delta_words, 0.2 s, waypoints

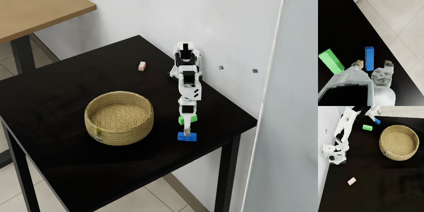R 82 816 945, 1 98 -21, -9 -21 -97, 42. Camera 854, 0 61 79, 100 0 0

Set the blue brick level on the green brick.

R down 10 away 1 cw 1 close 1
